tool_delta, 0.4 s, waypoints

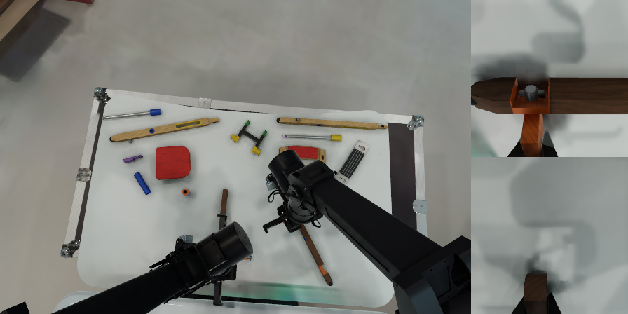R 145 744 22, 9 98 -19, 90 0 43, 12. L -5 729 -61, 29 96 -3, 7 1 100, 9. Camera 759, 0 98 22, 100 0 0

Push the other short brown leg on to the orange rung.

R496498480500500501488 L500500500500500500491
